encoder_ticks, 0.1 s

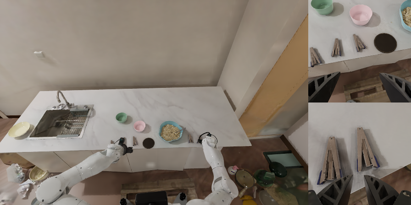R joints -51 -40 56 -61 89 45 -37, 557 -500 39, 46 -24 -85, -46 -89 0, 16. L joints -28 -28 31 -118 -132 29 44, 476 175 219, 55 -15 -82, -25 -97 0, 59. Camera -65 -10 1250, 69 -4 -72, -8 -100 -2
1473,1594,2690,1355,3056,2564,1633,16,1725,1727,2404,701,543,2382,2553,59

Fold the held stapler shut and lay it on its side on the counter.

1422,1667,2722,1214,3177,2571,1529,55,1725,1727,2404,701,543,2383,2553,60
